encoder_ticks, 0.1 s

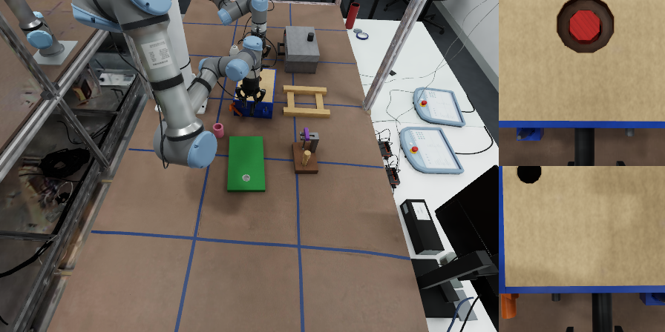R joints 30 -63 111 -100 112 -19, 373 -174 119, 0 -1 -100, 100 -5 0, 40. L joints -32 -118 -110 -84 -113 26, 390 183 123, 0 0 -100, -100 5 0, 40. Camera 421 -1147 986, -3 58 -82, 100 6 1
2389,1332,3316,914,3317,1830,40,1683,707,794,1094,765,2344,40

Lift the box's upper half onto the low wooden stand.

2395,1336,3312,915,3321,1825,40,1677,704,800,1092,761,2348,40
